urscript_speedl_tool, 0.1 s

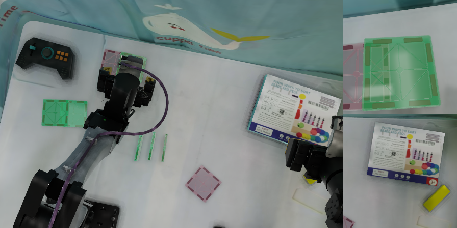R 309 784 -1, 9 89 46, 99 -2 -17, 93. L -109 1046 195, 8 73 68, 97 11 -23, 92. Camera 1087, 1 100 9, 100 -1 0

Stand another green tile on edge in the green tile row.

speedl(in_tool([0.000, 0.000, 0.000, 0.00, 0.00, 0.00]), a=5) # right
rq_move(0) # right
speedl(in_tool([-0.003, 0.005, 0.026, 0.04, 0.03, -0.04]), a=5) # left
rq_move(0) # left
